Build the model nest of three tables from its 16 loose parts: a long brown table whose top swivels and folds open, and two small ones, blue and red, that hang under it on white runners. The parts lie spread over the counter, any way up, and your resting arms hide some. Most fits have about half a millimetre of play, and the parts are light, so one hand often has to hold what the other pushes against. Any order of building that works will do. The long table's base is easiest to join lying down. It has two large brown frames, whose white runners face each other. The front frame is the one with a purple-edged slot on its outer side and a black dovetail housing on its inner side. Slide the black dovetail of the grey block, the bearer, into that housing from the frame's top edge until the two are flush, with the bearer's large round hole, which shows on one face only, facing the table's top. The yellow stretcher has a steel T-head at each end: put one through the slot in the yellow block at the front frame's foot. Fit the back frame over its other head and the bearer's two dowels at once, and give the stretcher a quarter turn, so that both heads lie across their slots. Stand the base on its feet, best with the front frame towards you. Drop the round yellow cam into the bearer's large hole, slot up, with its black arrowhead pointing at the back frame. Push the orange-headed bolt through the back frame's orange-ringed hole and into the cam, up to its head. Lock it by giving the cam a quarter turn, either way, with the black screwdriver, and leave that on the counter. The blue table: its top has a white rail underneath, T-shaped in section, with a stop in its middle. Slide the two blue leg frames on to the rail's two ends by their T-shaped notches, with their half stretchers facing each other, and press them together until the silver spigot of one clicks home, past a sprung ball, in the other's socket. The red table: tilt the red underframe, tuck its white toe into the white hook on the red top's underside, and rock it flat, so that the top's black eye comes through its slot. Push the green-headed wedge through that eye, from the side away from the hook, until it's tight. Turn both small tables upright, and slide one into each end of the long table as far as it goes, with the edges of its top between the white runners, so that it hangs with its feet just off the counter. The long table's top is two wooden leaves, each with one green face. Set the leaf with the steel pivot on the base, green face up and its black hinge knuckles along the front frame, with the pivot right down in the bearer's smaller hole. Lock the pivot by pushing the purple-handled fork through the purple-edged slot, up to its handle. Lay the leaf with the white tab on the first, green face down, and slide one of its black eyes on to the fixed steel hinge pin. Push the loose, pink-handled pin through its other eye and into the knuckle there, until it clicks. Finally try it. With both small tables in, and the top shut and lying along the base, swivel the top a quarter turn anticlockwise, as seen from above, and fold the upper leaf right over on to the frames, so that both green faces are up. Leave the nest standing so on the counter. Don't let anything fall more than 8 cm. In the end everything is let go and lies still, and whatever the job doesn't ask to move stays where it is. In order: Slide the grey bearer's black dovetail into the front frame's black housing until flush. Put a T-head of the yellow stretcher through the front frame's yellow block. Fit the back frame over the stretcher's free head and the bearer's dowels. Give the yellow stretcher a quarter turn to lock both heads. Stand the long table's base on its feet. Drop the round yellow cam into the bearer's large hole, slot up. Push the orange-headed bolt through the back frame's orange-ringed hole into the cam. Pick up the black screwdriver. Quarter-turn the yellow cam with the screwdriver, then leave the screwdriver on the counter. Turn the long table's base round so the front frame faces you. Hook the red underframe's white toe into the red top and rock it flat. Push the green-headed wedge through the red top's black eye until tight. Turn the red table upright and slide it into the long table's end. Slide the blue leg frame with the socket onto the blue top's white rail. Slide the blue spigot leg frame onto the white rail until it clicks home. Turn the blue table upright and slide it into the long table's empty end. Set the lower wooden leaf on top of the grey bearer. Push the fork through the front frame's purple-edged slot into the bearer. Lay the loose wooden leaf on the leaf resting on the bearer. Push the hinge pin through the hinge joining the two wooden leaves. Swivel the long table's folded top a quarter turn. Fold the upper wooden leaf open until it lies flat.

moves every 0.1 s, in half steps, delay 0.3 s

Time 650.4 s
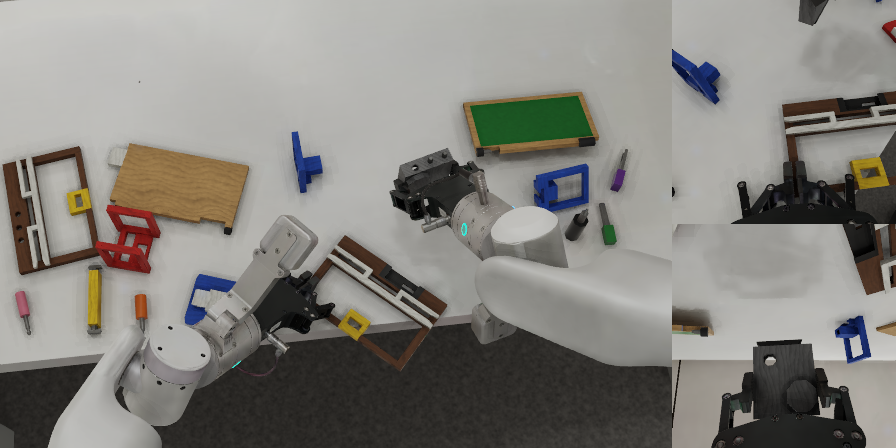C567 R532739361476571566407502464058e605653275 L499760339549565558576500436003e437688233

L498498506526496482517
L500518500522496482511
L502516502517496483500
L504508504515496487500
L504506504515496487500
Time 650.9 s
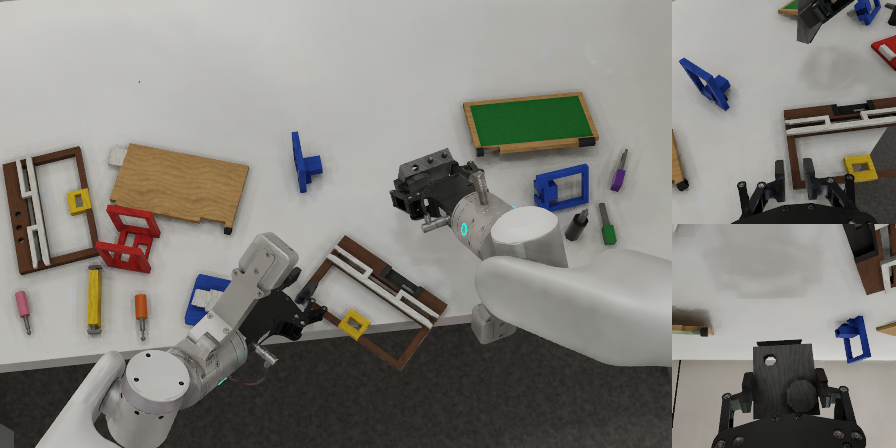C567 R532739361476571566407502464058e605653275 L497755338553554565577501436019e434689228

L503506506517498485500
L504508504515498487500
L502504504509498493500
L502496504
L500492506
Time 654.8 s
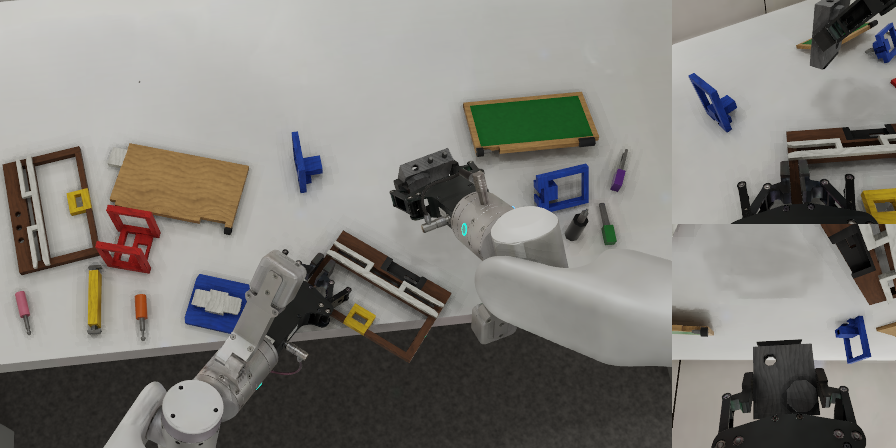C567 R532739361476571566407502464058e605653275 L503758345548536580586500448009e445697228

L505500492498464500493
L507500491498466498493
L507502491500466498493
L505502492500464500493
L507502493502464500493
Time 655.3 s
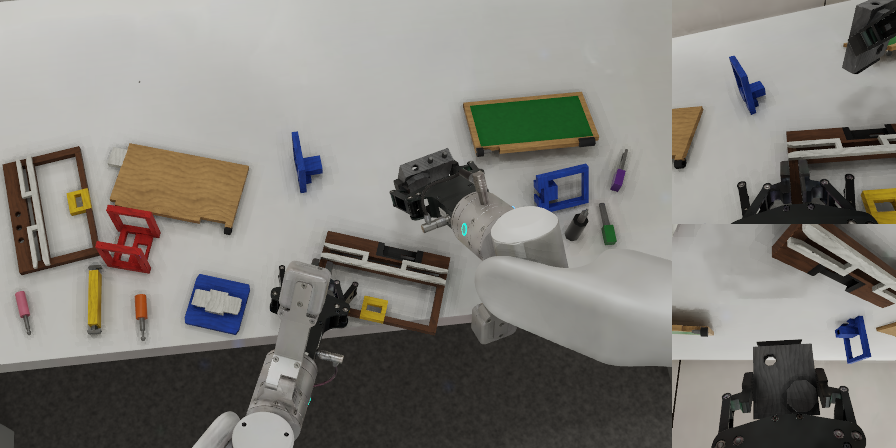C567 R532739361476571566407502464058e605653275 L502758343519539590598501479009e450702223

L505502492502466498493
L505504490502466498493
L503502492504464500493
L505502492504464500493
L504502494504464498493
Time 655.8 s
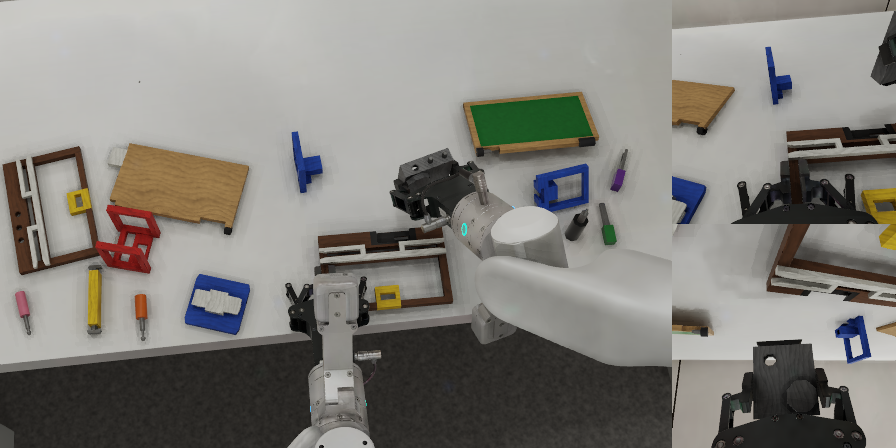C567 R532739361476571566407502464058e605653275 L503758341489537592599501511009e464706222

L502498500504480498493
hold
L494500502
L496500502
L496498502
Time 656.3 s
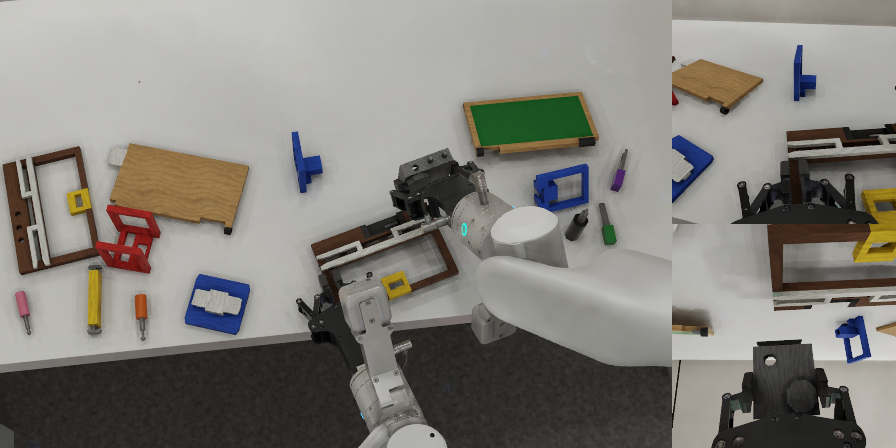C567 R532739361476571566407502464058e605653275 L504758340467534588593500536009e479707225

hold
hold
hold
hold
L498506500
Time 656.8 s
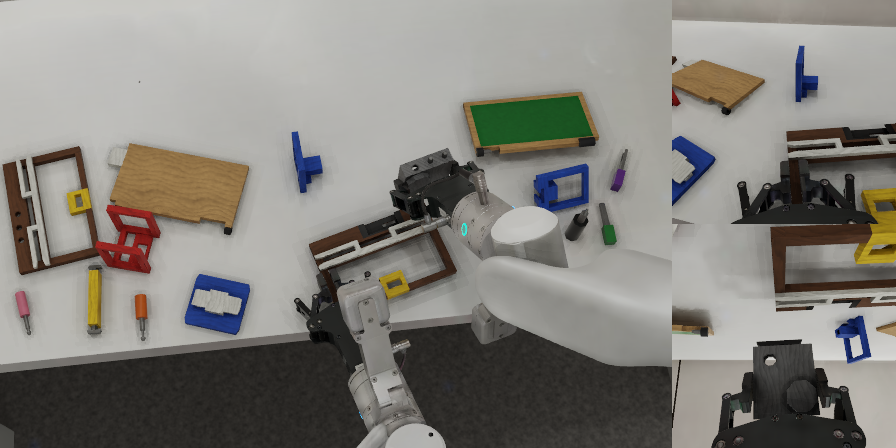C567 R532739361476571566407502464058e605653275 L504758340466534588593500536009e479707225

L498512500
L502512500
L504510500
L504512500e499494516
L504510500e495492518
L502504502
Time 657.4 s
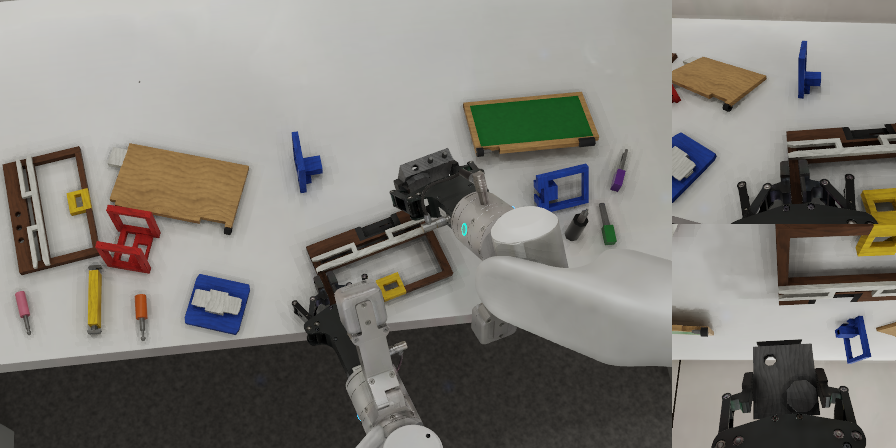C567 R532739361476571566407502464058e605653275 L503760340466534588593500536009e480707226

hold
hold
hold
hold
hold
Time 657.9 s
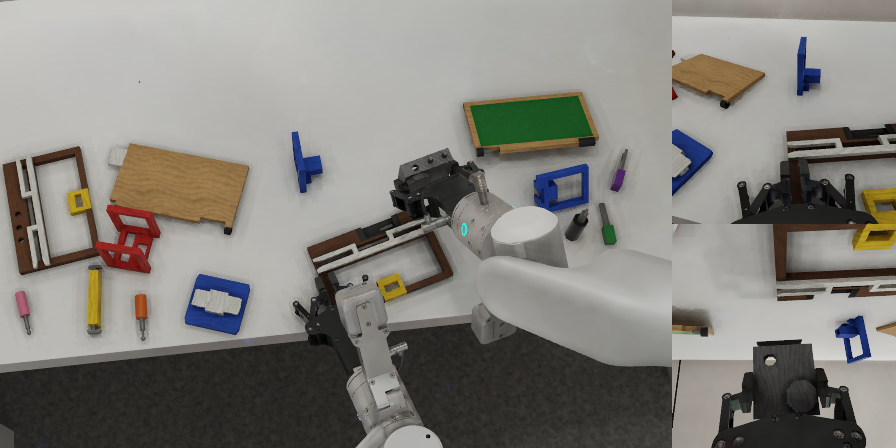C567 R532739361476571566407502464058e605653275 L503761340466534588593500536009e480706228

hold
hold
L502502498498500500514
L502502498498500500510
L500500498500500500508
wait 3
L501498492
L505494484
L515486467
L522478452
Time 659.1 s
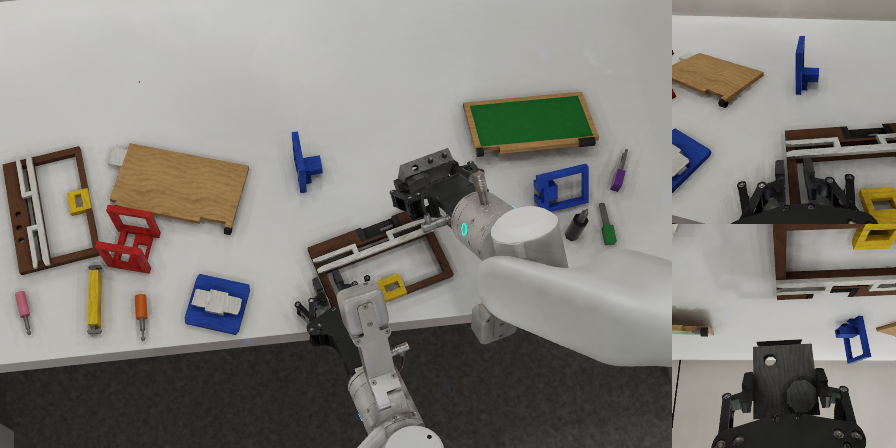C567 R532739361476571566407502464058e605653275 L503761340466534588593500536018e479706227

R494506500 L519474467494514502500
R488510499 L511468491490526501500
R488510497 L500470502490532501500
R494506498 L504478500488536501500
R494508500 L502484500490534501500
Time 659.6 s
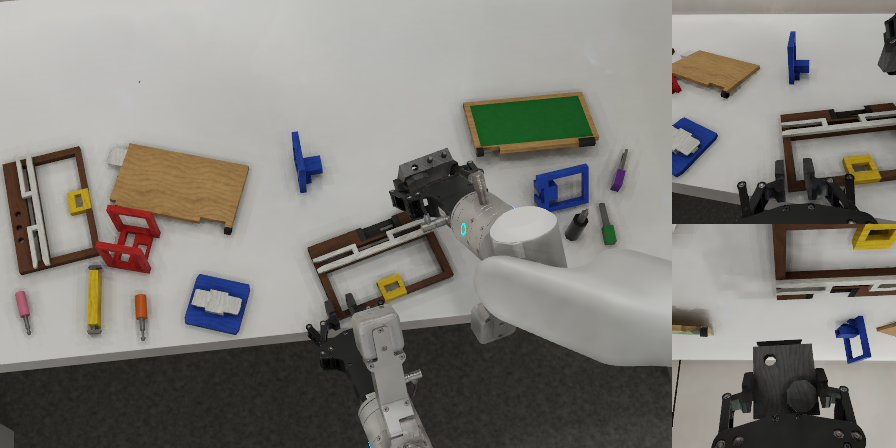C567 R532739361477571566407502465058e605653275 L507758332471537588595502530018e473708222

R488512501 L500484504492532501500
R484514499 L502486504492534501500
R482514497 L502486506492536501500
R482516497 L500486506494534503500
R484516497 L500486506496532504500
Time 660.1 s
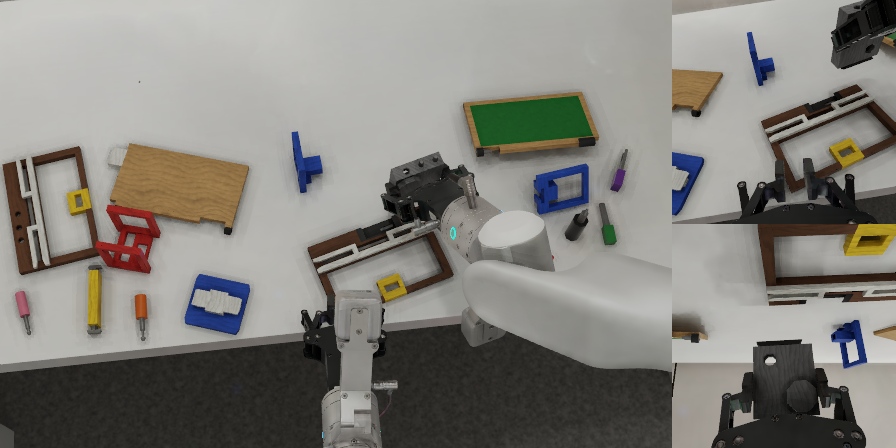C567 R529741361477571566406502465058e602655275 L508755331498547588600505499018e454705220

R484516499 L502490504496534502500
R484516499 L500492504496536500500
R488510497 L498492504496538500500
R494506498 L498494504498538502500
R492508499 L496494506500534502500
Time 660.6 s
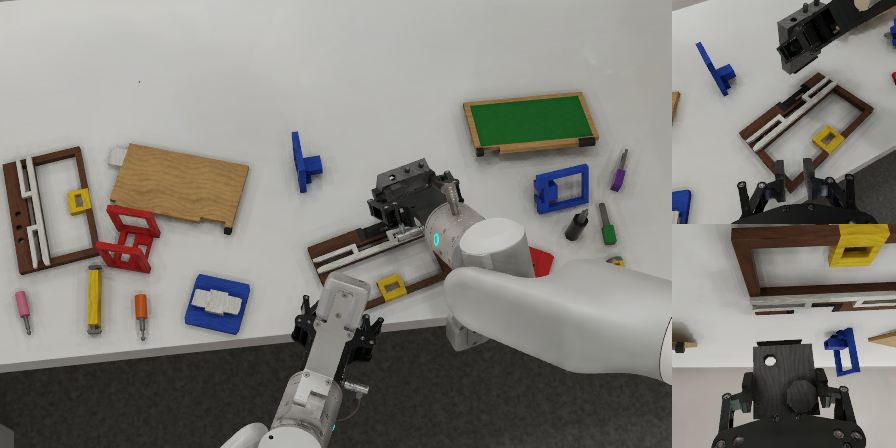C567 R526744361477571566406502465058e599657276 L509754331526553581594504467018e441697222

R486512499 L498494506500532500500
R482514497498500500490 L500496506500534500500
R482516497 L497496508500538500500
R482516497 L497498508500536498500
R480516494 L497498508502532498500
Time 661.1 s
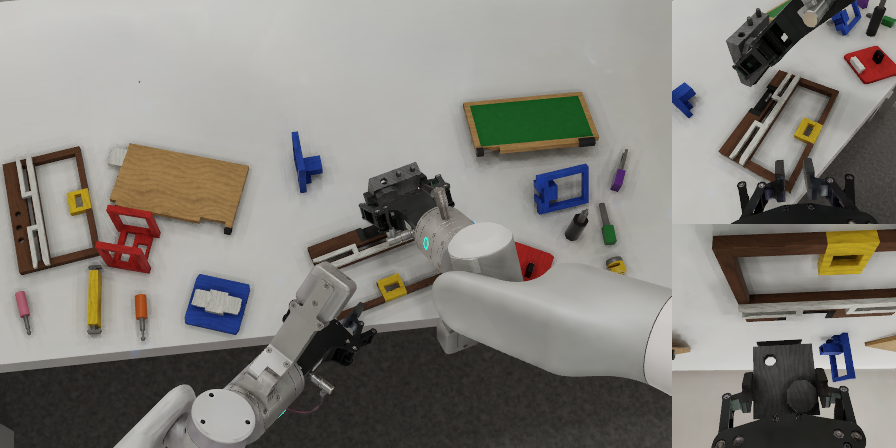C567 R524746361477572566406502465058e596659276 L510754330551555566578502438018e434689227

R482516497 L504502504502534496500
R482514497 L504502504502532496500
R488510497 L501500508502520498500
R490508497 L503502506502516498500
R492508497 L506508502502520496500
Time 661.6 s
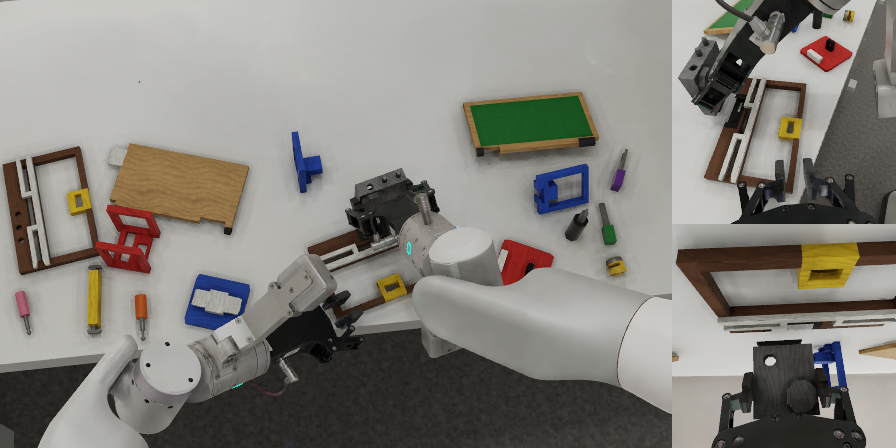C567 R520750360477572566406502465058e591661275 L510755330571554545554500416018e435685235

R490508497 L506510502504520496500
R490508499 L504510504504518496500
R492506499 L504504504502510498500
R496504498 L503498506
L504496502
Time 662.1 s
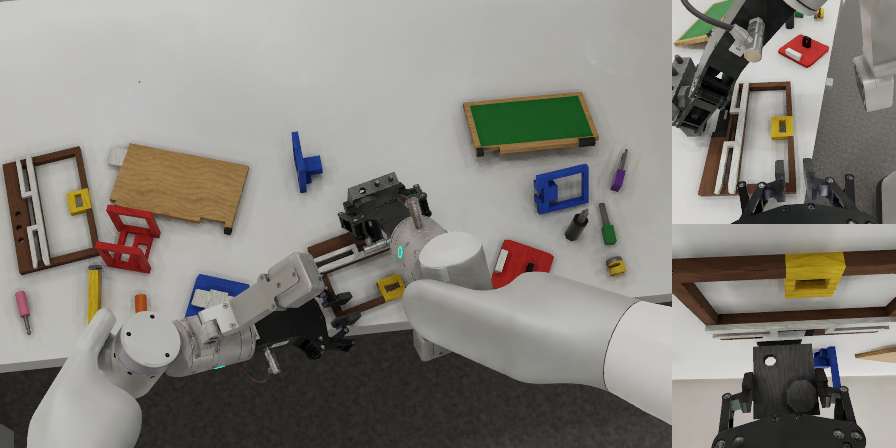C567 R518751360477572565406502465058e589662275 L510757330580550533538500408018e442685242

L504498500
L504496500
L504496500
hold
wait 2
L514506505
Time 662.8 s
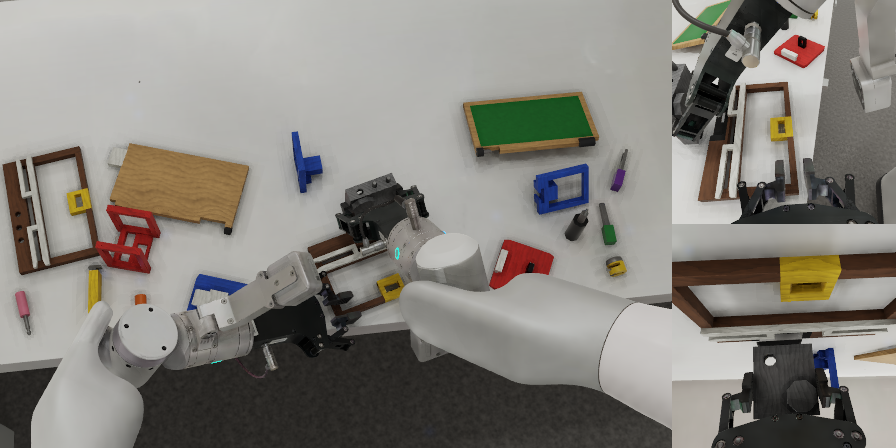C567 R517752360477572565406502465058e588663275 L510758331581550532536500407018e445685244

L521512508
L521512508
L515510507
L514508505
L514508505
L512508505
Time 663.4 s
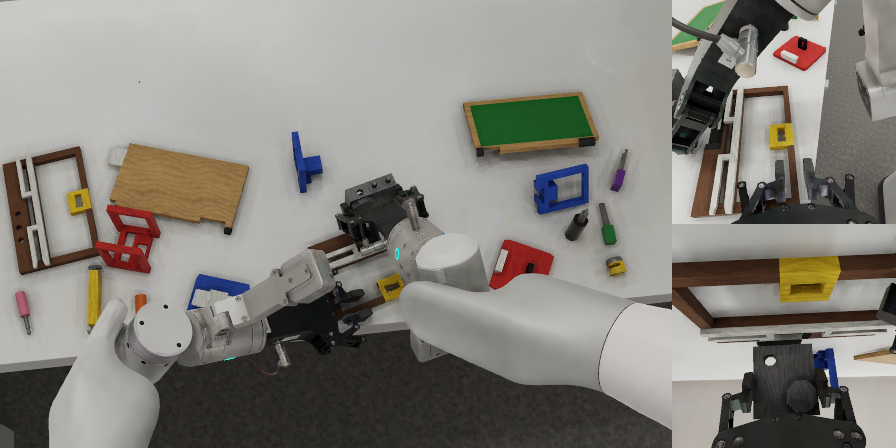C567 R517752360477572565406502465058e588663275 L514759332581550531536500407018e449686246

L512506505
L508506505
L508506505
L504504502500500500482
L500502500500500500482
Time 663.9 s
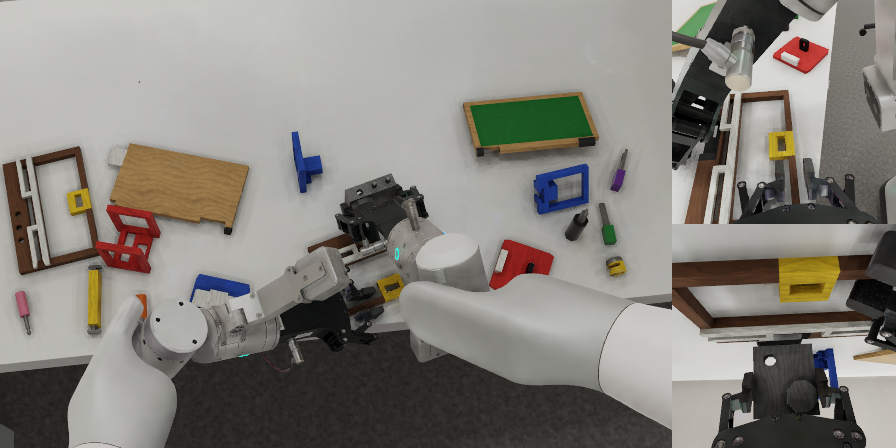C567 R517752360477572565406502465058e588663275 L517761333581550531536500407018e453686247

L498500500500500502491
L498500500500500502495
L496502500500500500495
L494502502500500500495
hold
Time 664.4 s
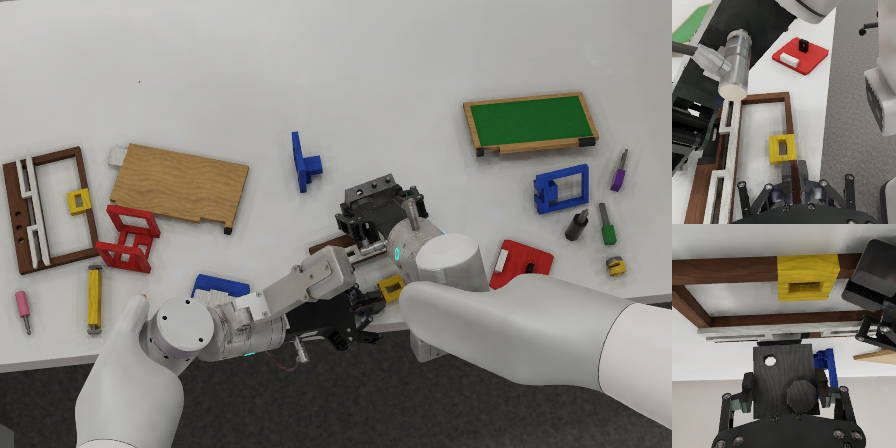C567 R517752360477572565406502465058e588663275 L519762333581550531535501406006e455686248

hold
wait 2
R500504496498502500490
R503506490
R503506490
R504502494
